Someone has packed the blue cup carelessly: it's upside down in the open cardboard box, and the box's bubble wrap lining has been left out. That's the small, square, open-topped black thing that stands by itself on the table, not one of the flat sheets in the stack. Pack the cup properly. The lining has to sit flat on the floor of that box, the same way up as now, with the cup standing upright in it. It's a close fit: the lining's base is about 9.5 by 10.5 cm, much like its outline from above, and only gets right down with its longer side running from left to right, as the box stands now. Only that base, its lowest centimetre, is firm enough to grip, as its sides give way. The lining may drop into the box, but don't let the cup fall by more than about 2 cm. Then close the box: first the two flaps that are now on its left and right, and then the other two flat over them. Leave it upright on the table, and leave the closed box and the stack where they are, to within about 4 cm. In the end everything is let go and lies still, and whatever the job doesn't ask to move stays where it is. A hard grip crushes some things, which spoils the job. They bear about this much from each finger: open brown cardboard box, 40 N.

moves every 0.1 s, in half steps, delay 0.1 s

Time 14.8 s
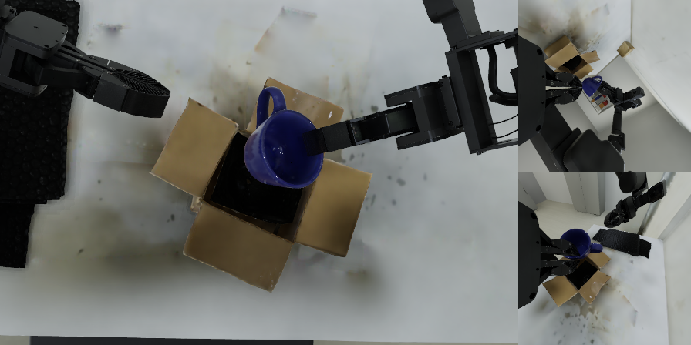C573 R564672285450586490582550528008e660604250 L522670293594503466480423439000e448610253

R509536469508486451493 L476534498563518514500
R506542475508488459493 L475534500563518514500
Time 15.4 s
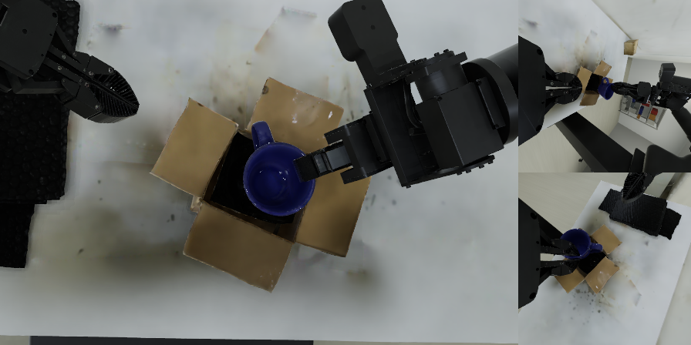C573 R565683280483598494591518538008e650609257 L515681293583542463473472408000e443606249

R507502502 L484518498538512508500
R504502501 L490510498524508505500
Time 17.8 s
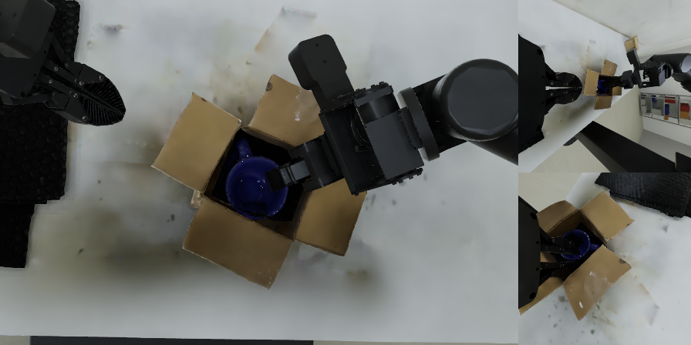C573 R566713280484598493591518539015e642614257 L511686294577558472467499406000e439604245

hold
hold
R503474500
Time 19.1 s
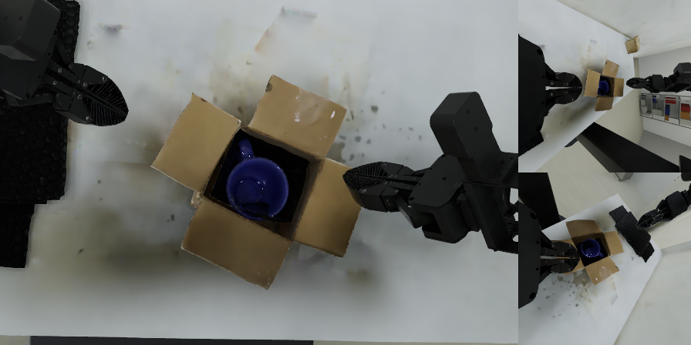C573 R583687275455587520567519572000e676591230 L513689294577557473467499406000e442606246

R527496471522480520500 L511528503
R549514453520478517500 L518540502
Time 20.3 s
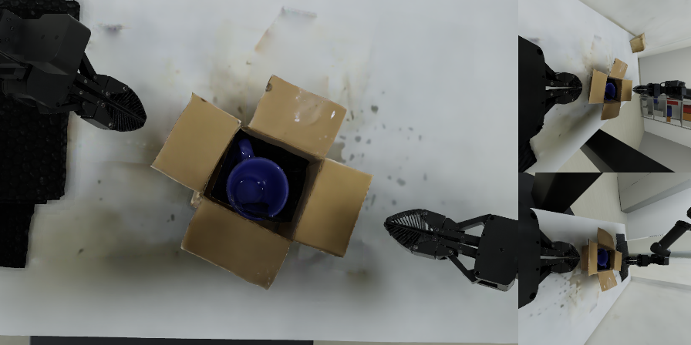C573 R598698264423557527533500594000e679590218 L519704296577557473467499406000e455616252

R479512504 L511506503501506499500
R459524509500504500500 L523510509501510499500
R442526515 L544522499500506500500
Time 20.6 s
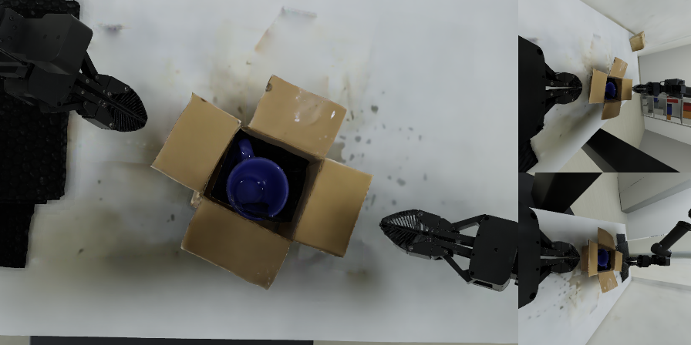C573 R597699264423558527533500594000e678590218 L519704296577557472465500406000e456617252

R438528513499504501500 L554534487
R446494516 L550522477
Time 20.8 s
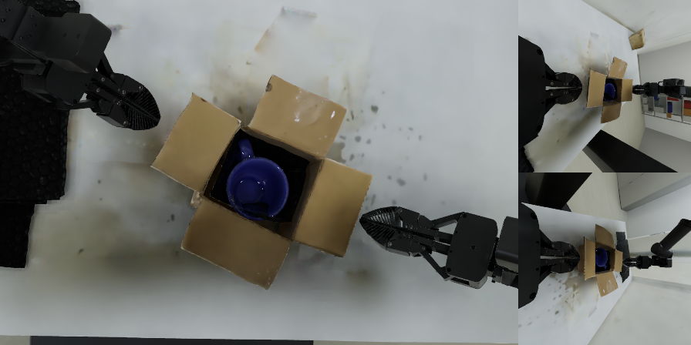C573 R590703266424558529535500594000e676595219 L525707296576557470463500407000e461619255

R457462516 L538506479
R452448525 L528470483
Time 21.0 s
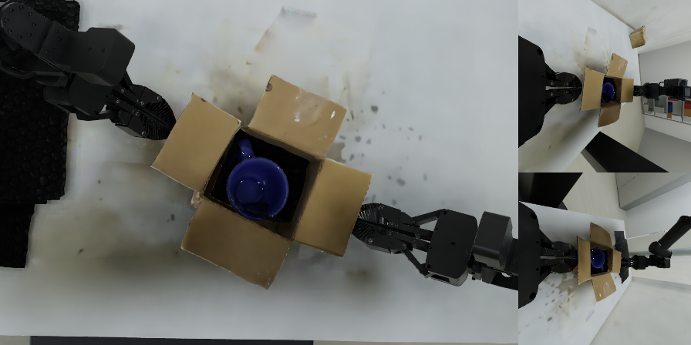C573 R585702267424558529536501593000e675597220 L530709294576557470463500407000e462620254

R437448530 L524446482
R426470536 L531432478
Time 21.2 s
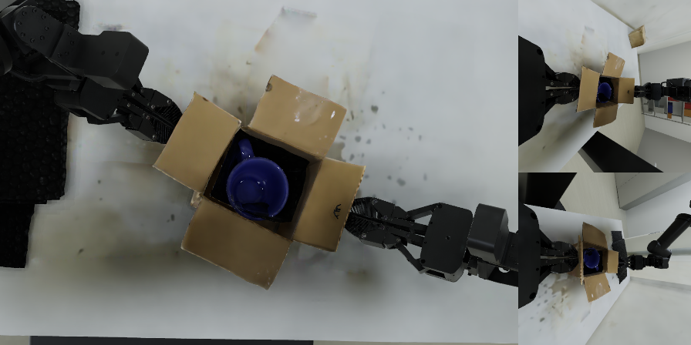C573 R582699268424558529536501593000e676595221 L532707293576558470463499407000e460619252

R422494537 L540432472
R435518530e465554507 L553448465
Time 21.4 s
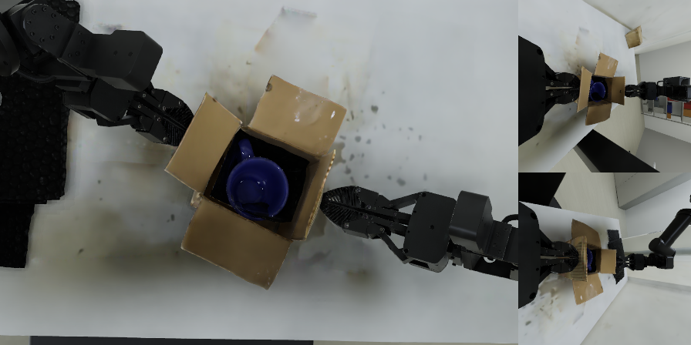C573 R575696271424558529536501593000e675597222 L534700291576558470464499407000e453616249

R452532528e463554502 L561466463e490504476
R476536515 L567494460e513520479
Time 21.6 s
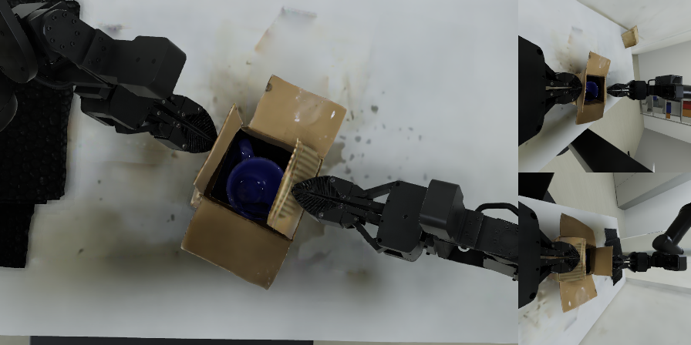C573 R566698275423557529536501593000e670603224 L541694287576558470463500407000e450614247

R489526508 L570514463
R510498502 L553528471
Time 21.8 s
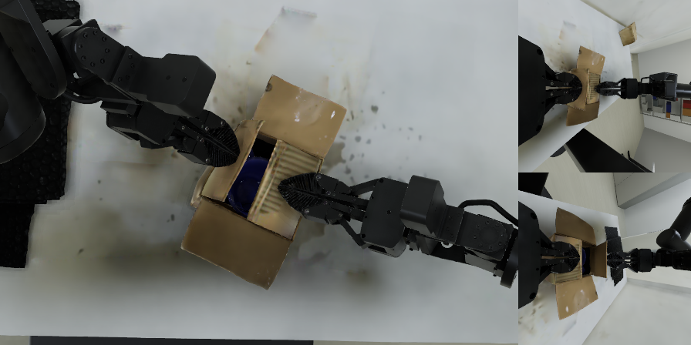C573 R564701276423557529536501593000e668607224 L547694284576558470463500407000e451616245

R523472497 L536534476
R542462512500498500500 L519532488
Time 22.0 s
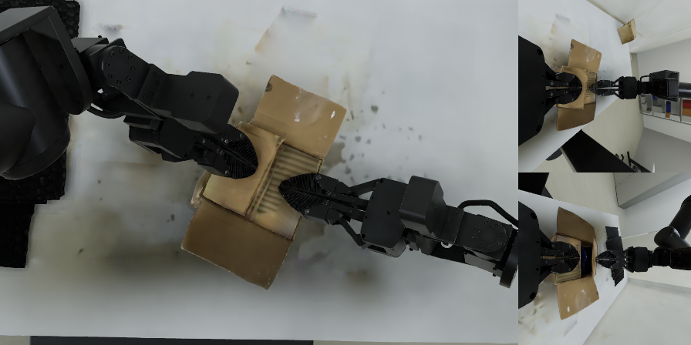C573 R565701275424558529536501593000e669606224 L552697281576557470463500407000e454619245

R551464529501494501500 L511526492
R571466559503490500500 L493498501
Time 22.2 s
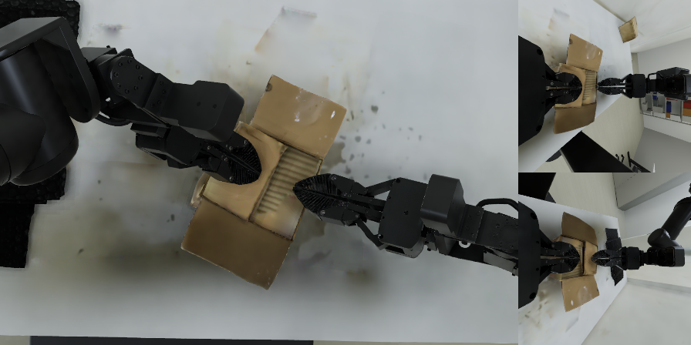C573 R569697276423557527534502594000e671602224 L554700280576557470463500407000e456620245

R587468575503486497500 L479474507
R585480582506488497500 L459472498501492499500
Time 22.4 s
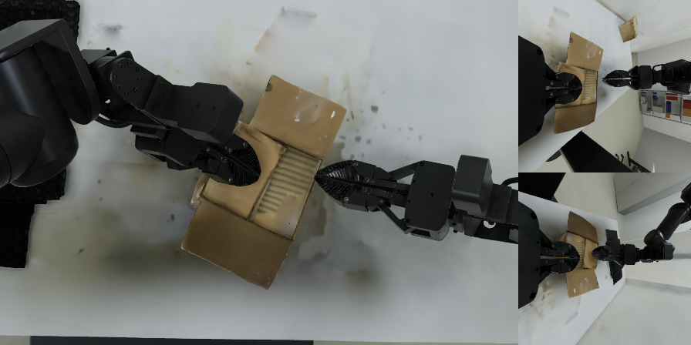C573 R576694280421557522529503596000e673599225 L553699280576557469463500407000e455620244

R571492576504492499500 L448482484501484499500
R546524561 L427496457499476501500
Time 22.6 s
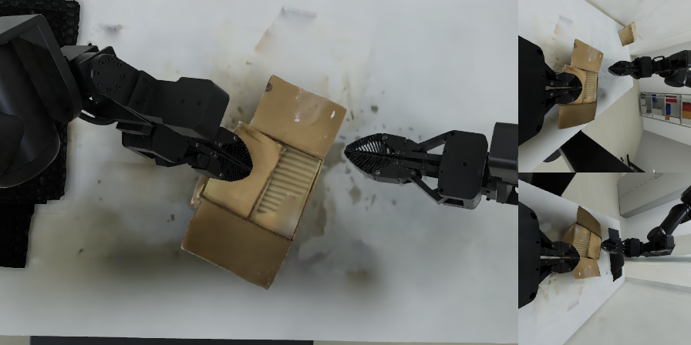C573 R584692288420557519525501597000e674597227 L549697280578557473467501406000e450617242

R528542557 L419498445499470501500
R511542537 L427518443497474500500
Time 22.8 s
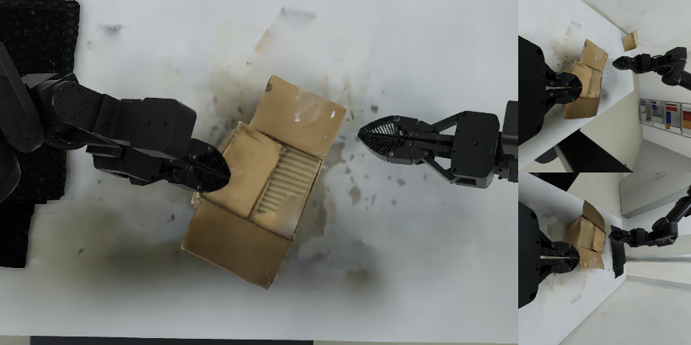C573 R589696293420557519524501597000e672599229 L541696276580557482477501403000e443612236

R511530528e474534508 L444534448497482500500e478482449
R505512517e484520501 L467558460499490501500e509516463
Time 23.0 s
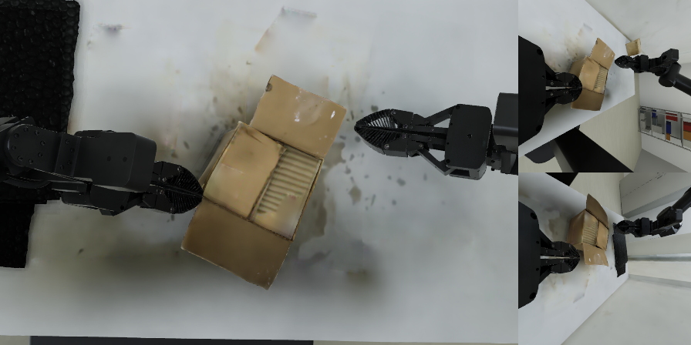C573 R590700296420558519524501597000e669603231 L534698271581557488485501401000e439608230

R503502509 L481574471
L495558483
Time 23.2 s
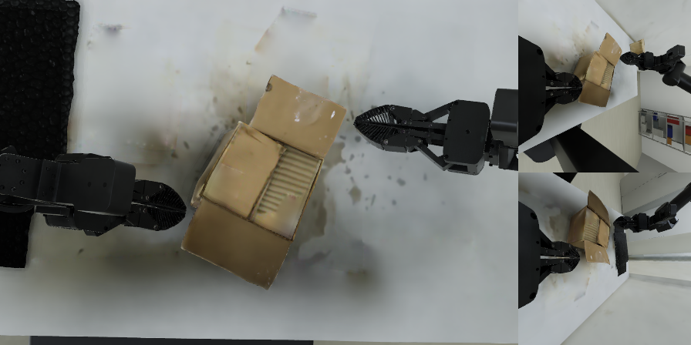C573 R590701297421558519524501597000e668605231 L531704267581557490487501401000e439610227

L494542489
L497520497
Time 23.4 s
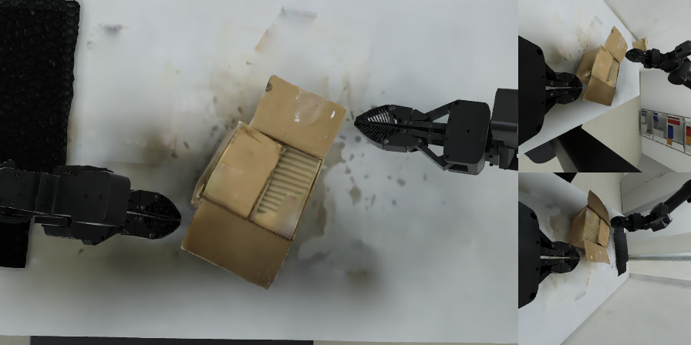C573 R590701297421558520524501597000e668605231 L531710265581557490488500401000e442613226

L500508500
hold
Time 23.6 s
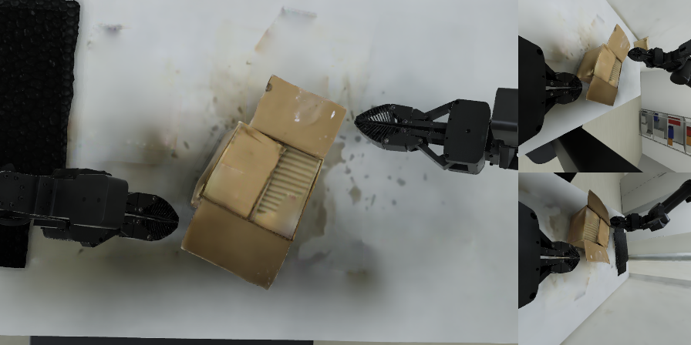C573 R590701298421557520524501597000e668605231 L530711265581558490488500401000e443614226

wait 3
R489508503 L520514497
R480514505500498500500 L540528495
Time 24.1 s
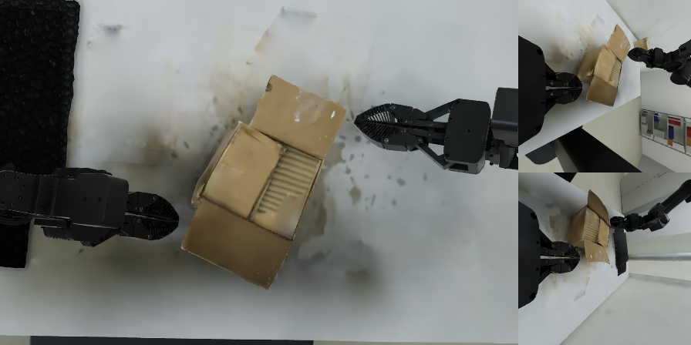C573 R590701298421557520524500597000e668605231 L531712265581558490488500401000e444615226

R466522508 L555536491
R462530509 L557538492
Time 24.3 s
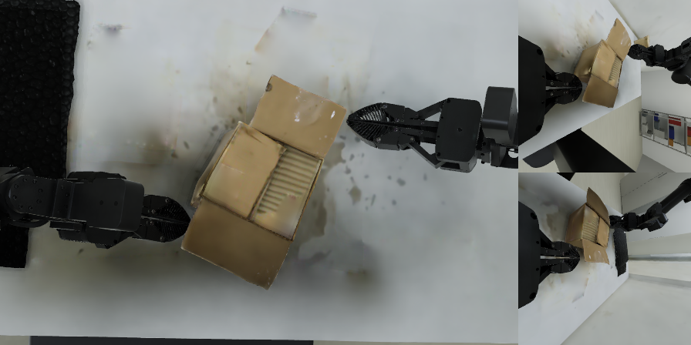C573 R587703298420557519524500597000e666607232 L536715265581558490488500401000e447618227

R459530509 L533508482
R465528509 L509476472
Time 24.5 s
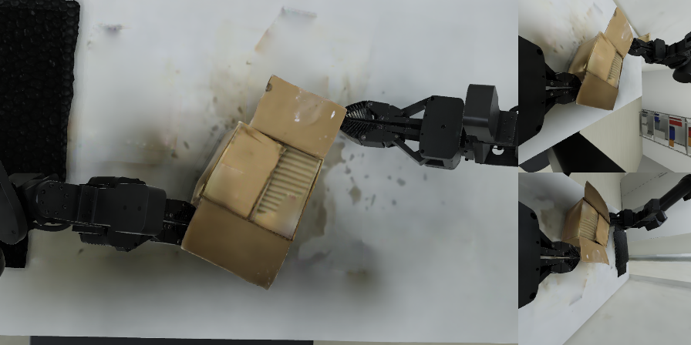C573 R584705299420557519523500597000e664609233 L540718264581557490488500401000e451620227

R474512511 L491448465
R481498510 L488428464
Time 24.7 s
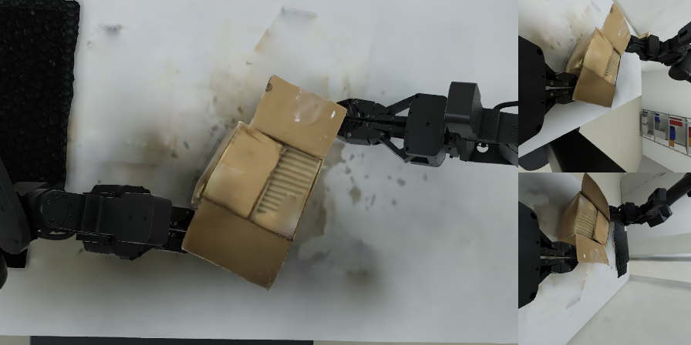C573 R580708300420557519523501597000e660612235 L541715260581558490488500401000e448618225

R493476510 L493418482
R497460508 L504414499
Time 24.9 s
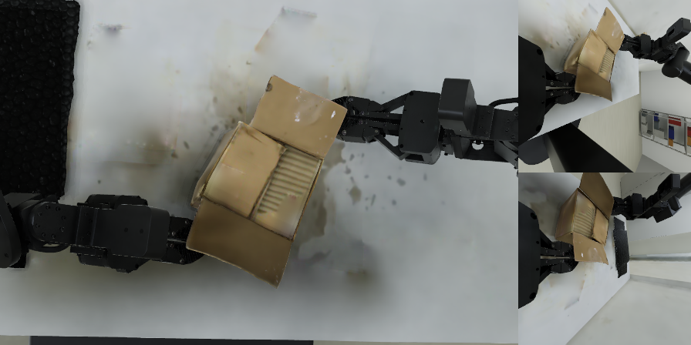C573 R578707301420558519523501597000e660612235 L540708258581558490488500401000e442612223

R499452501 L519424531e482478498
R494448491 L528438551e498498507
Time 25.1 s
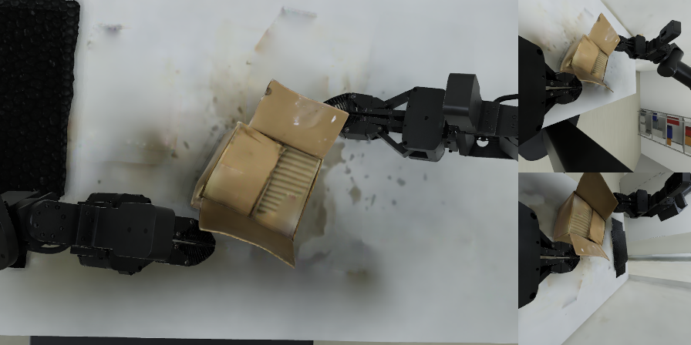C573 R578703301420558519523501597000e663610235 L540700258581558490488500401000e438609223

R489450477 L536462568
R486456469 L537482575
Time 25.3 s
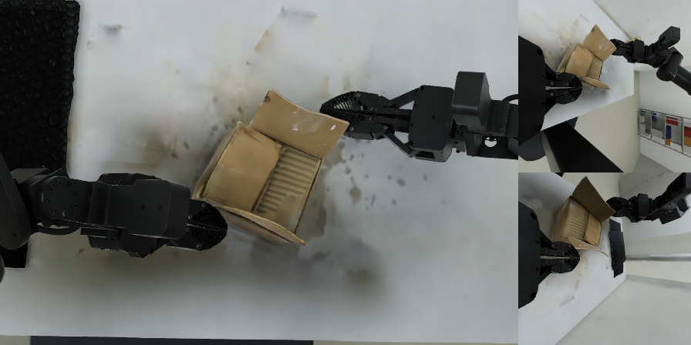C573 R577698300420558519524500597000e666607234 L543695264581558490488500401000e439609224

R484468457 L532512567
R481476452 L522534554
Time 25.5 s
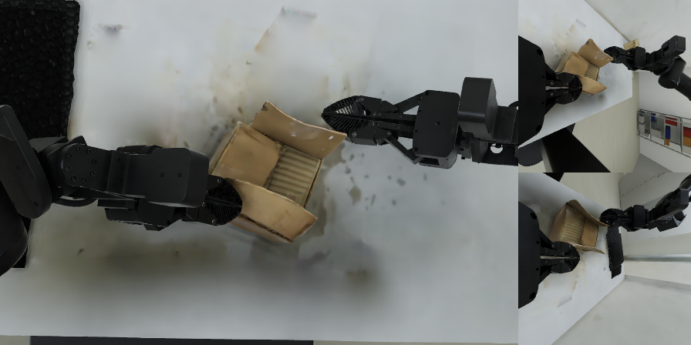C573 R577695298421558519524500597000e668604232 L546693269581558490487500401000e441612226

R479488445e513492470 L511536528
R478496443e507498470 L504528516
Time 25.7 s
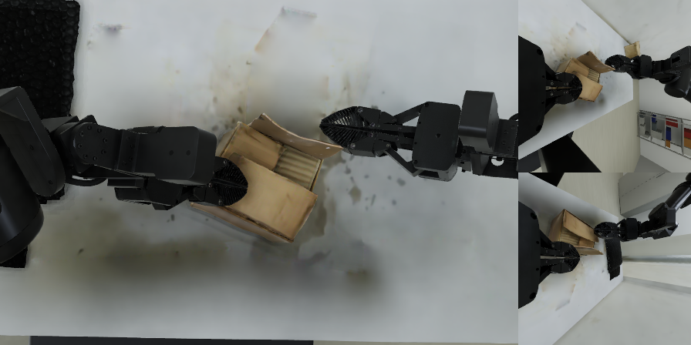C573 R574692293420557519524500597000e670602230 L549697275581557490488500401000e446616229

R479508447 L486500505
R484520452 L472476502
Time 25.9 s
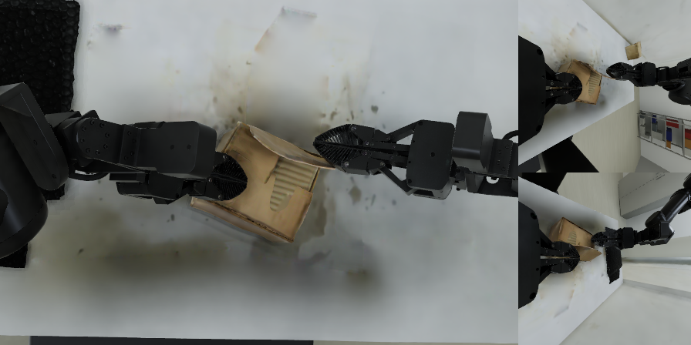C573 R572692287420557519524500597000e671602227 L549699277581557490488500401000e447617229

R486528457 L450456509500500500540
R488530464 L439444515499500499540
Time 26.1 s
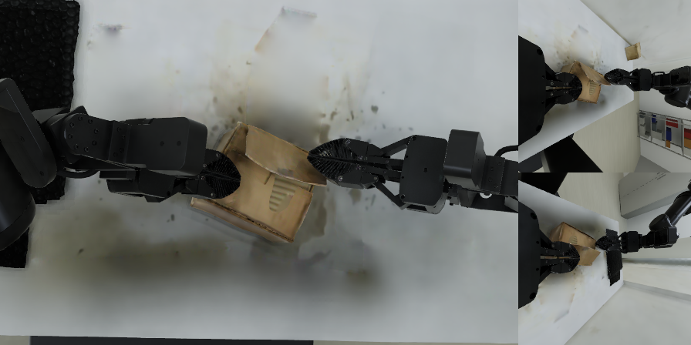C573 R571693284421557520524500597000e671603226 L547697277581557490488500401000e445616229

R493526479 L434442542500500500540
R496520484 L438444563501500501540
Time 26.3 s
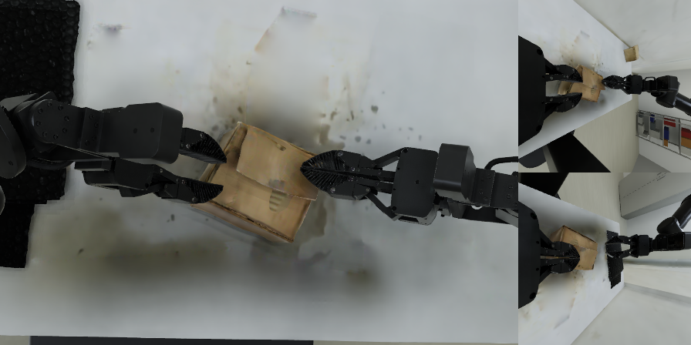C573 R570697281420557519523500597000e670604225 L539690279582557490488499401032e440610230

R497516491 L445448570503500500540e486480514
R497516491 L451454564503500500540e491486511
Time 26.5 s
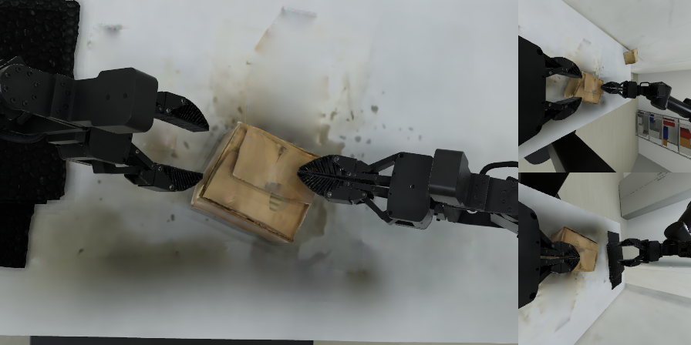C573 R569698280420557519523500597000e669605224 L533685285581557489488499401056e437607231

R518492493 L465470545500498500540
R540472492 L477478531500498500530
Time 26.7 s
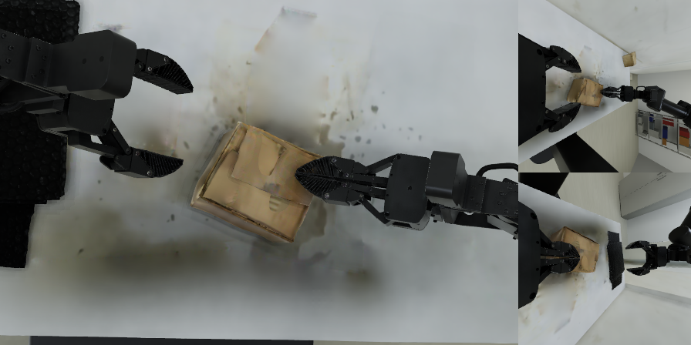C573 R569699279420557519523500597000e669605224 L529681291582557490488500401081e437606232

R572444491500500500540 L489490514500500500518
R592426491500500500540 L493496507501500501508
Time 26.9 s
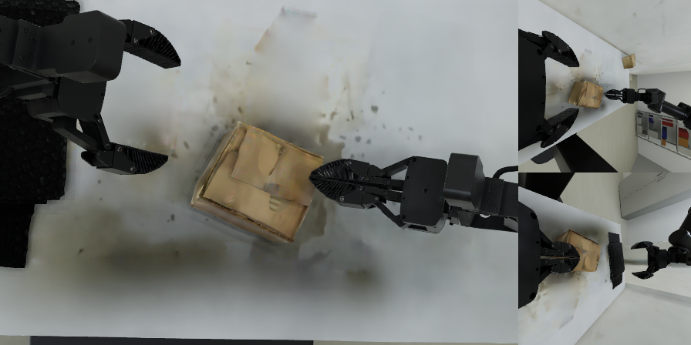C573 R573697278420557519523501597000e671603224 L528679293582557490488500401098e436605233

R602430490500500497540
R595436488501500499540
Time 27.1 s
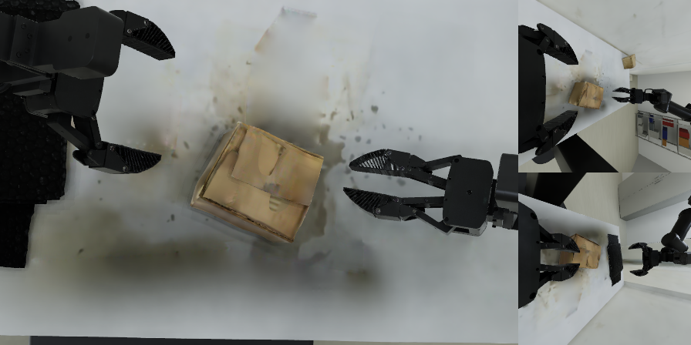C573 R585687277420557519523501597032e678591221 L527679294582557490488500401106e436605233

R569456488500500500540
R547474491499500499540
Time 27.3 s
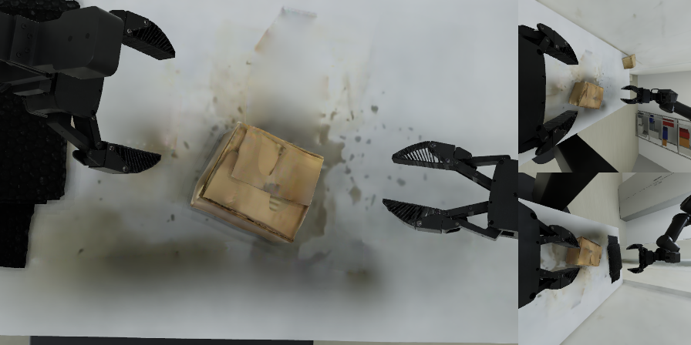C573 R593681276420557519523500597056e681583219 L527679294582557490488500401106e436605233

R518486496500500500540
R506494500500500500530
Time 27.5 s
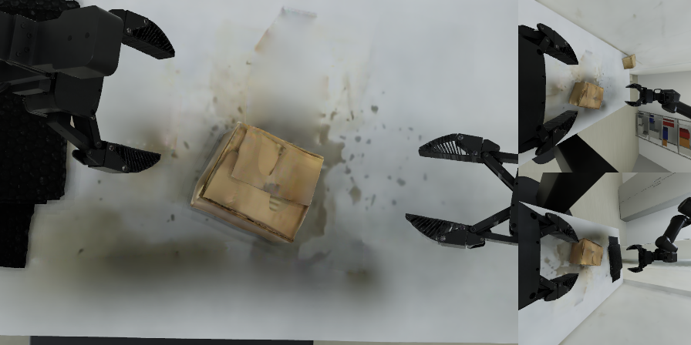C573 R597679276420557519523501597081e682580218 L527679294581557490488500401106e436604233

R499500499500500500518
R500500500500500500507
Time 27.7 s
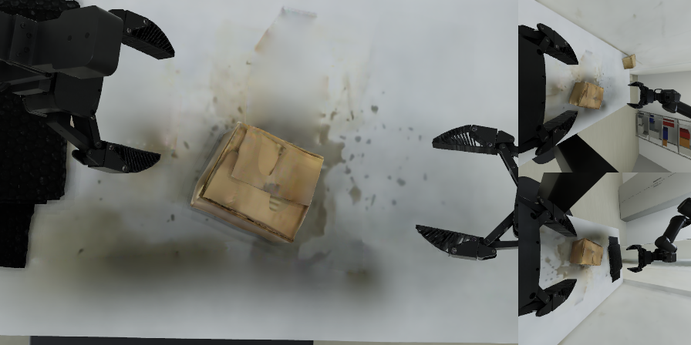C573 R597679276420557519523500597101e682579218 L527679294581557490488500401106e436604233

hold
hold
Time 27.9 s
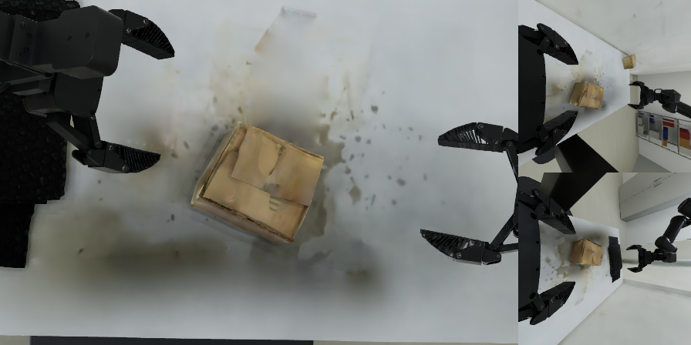C573 R597679275420557519523500597107e682579218 L527679294581557490488500401106e436604233

hold
hold
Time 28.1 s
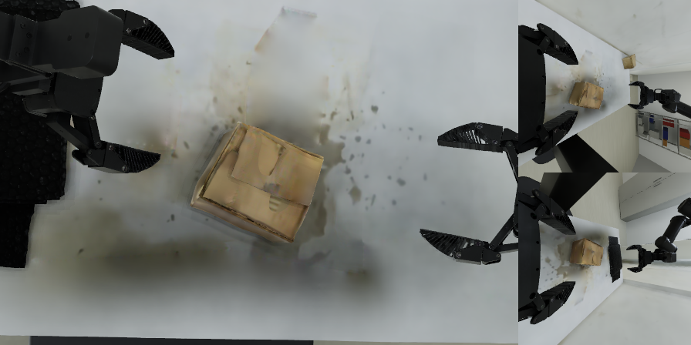C573 R597679275420557519523500597106e682579218 L527679294581557490488500401106e436604233

hold
hold
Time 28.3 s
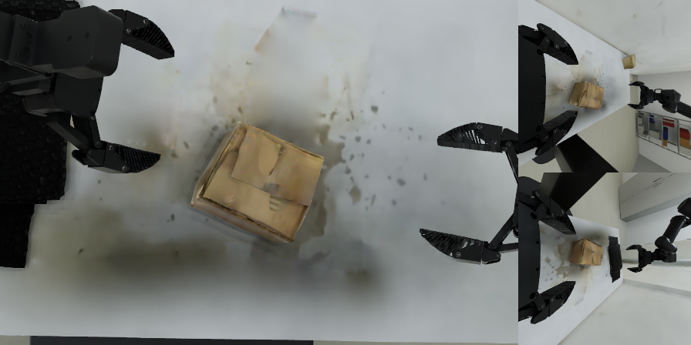C573 R597679275420557519523500597106e682579218 L527679294581557490488500401106e436604233

hold
hold
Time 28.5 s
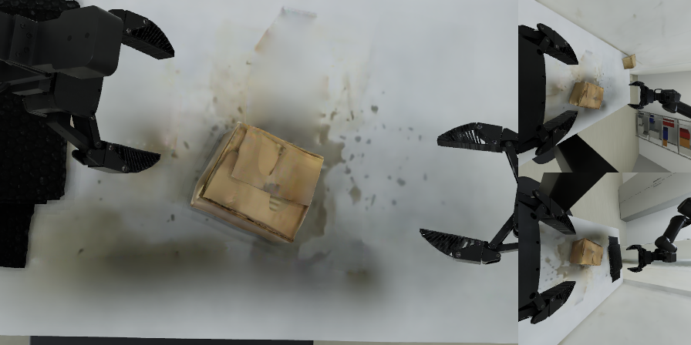C573 R597679276420557519523500597106e682579218 L527679294581557490488500401106e436604233

hold
hold
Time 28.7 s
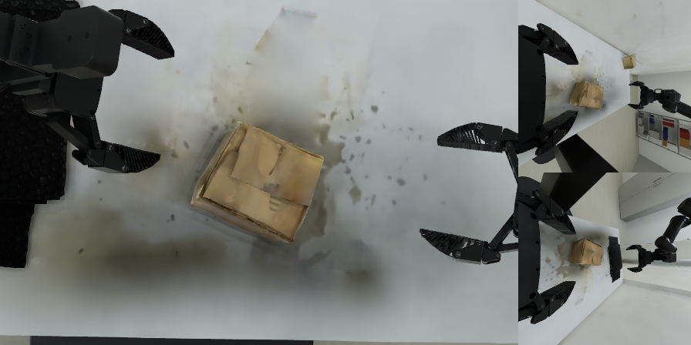C573 R597679275420557519523500597106e682579218 L527679294581557490488500401106e436604233

hold
hold
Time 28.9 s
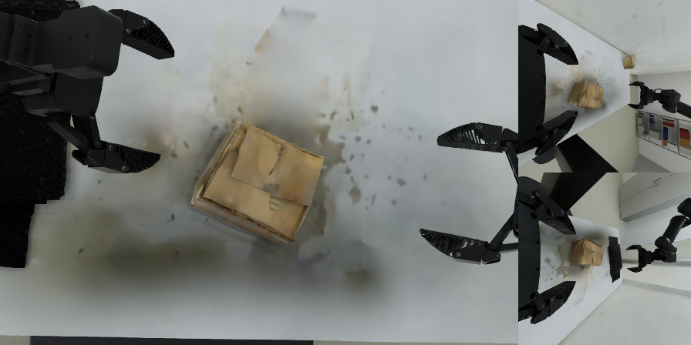C573 R597679275420557519523500597106e682579218 L527679294581557490488500401106e436604233

hold
hold
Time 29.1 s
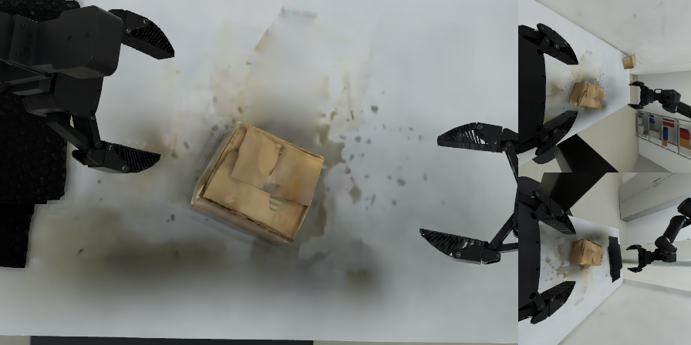C573 R597679275420557519523500597106e682579218 L527679294581557490488500401106e436604233

done
